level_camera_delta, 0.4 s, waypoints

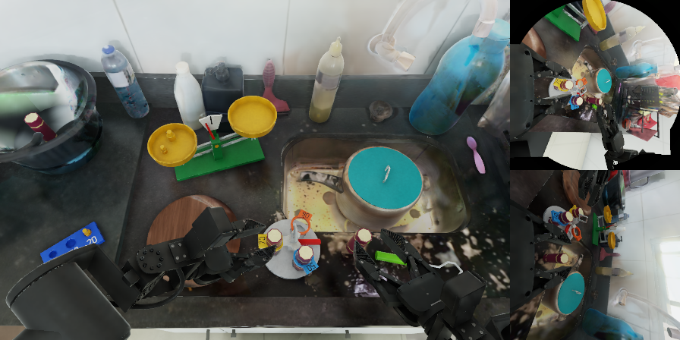R 231 592 184, -35 38 85, 92 0 38, 57. L 17 582 181, 72 57 39, 46 1 -89, 41. Camera 691, 0 87 50, 100 0 0

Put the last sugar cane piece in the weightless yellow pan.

R496537519500500500501 L500500500500500500501
